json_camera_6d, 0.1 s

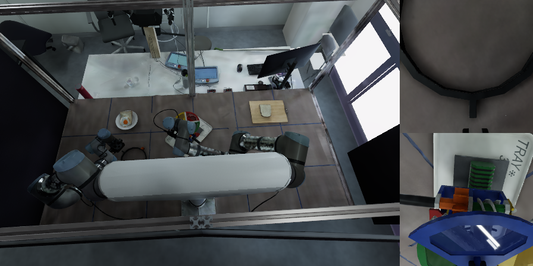R -112 -62 1524, 26 0 97, -84 -49 23, 8. L -683 133 1699, 0 42 91, -56 75 -35, 16. Camera 1651, 0 -42 -91
{"right": {"position": [-0.112, -0.062, 1.524], "rotation": [-0.470, 0.873, 0.127, -0.843, -0.487, 0.227], "gripper": 0.008}, "left": {"position": [-0.683, 0.133, 1.699], "rotation": [0.831, 0.504, -0.236, -0.557, 0.753, -0.350], "gripper": 0.016}}

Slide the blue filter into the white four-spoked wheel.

{"right": {"position": [-0.119, -0.062, 1.526], "rotation": [-0.479, 0.868, 0.134, -0.837, -0.497, 0.227], "gripper": 0.000}, "left": {"position": [-0.683, 0.133, 1.699], "rotation": [0.831, 0.504, -0.236, -0.557, 0.753, -0.351], "gripper": 0.016}}
